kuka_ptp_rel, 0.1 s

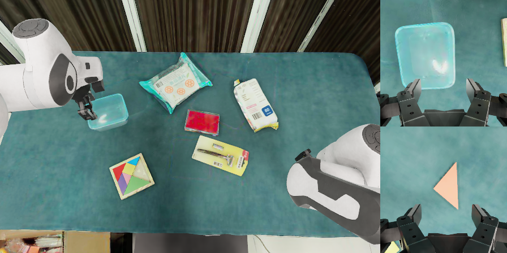R joints 3 -1 -15 -156 -1 156 1, 393 -331 96, 0 0 -100, -84 -54 0, 68. L joints 5 15 4 -122 -2 137 35, 562 342 150, 0 0 -100, -94 -34 0, 61. Camera 203 -8 849, 41 4 -91, 8 -100 -1

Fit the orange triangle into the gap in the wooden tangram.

R: PTP_REL {A1 -0.03, A2 0.59, A3 -0.02, A4 0.17, A5 1.17, A6 0.38, A7 -1.85}
R: GRIP(68.0)
L: PTP_REL {A1 -0.03, A2 0.42, A3 0.06, A4 0.34, A5 -0.02, A6 0.13, A7 -0.37}
